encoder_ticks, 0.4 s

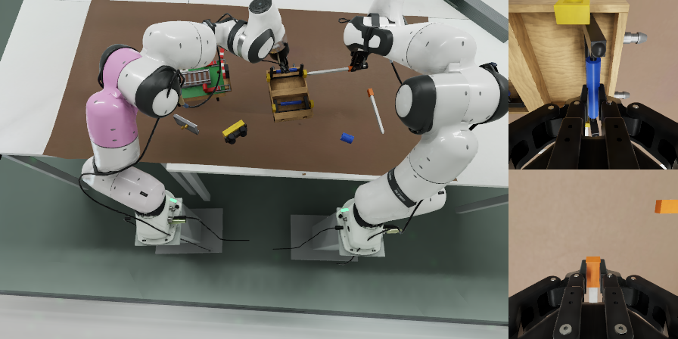R joints 8 12 -5 -117 2 129 82, 580 -362 58, 0 0 -100, -98 -19 0, 16. L joints -27 27 -20 -100 -3 142 -138, 540 -84 75, 7 -33 -94, 98 19 0, 13. Camera -195 18 1042, 30 1 -95, 5 -100 1
2136,2186,1996,712,2073,3517,2985,16,1745,2352,1821,916,2009,3660,478,13

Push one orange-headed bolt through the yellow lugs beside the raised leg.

2146,2181,1997,708,2073,3518,2995,0,1744,2350,1820,908,2006,3664,478,0
